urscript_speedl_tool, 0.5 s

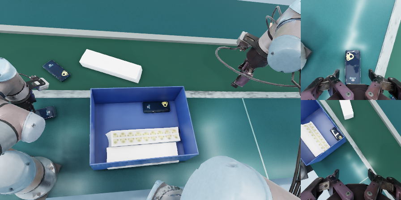R 423 554 398, 0 100 1, 51 0 86, 87. L -351 814 314, 0 100 0, -35 0 93, 87. Camera 862, 15 88 44, 99 -16 0

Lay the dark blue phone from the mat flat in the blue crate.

speedl(in_tool([0.000, 0.000, 0.000, 0.00, 0.00, 0.00]), a=5) # right
rq_move(0) # right
speedl(in_tool([0.002, -0.002, 0.043, 0.00, 0.00, 0.00]), a=5) # left
rq_move(35) # left
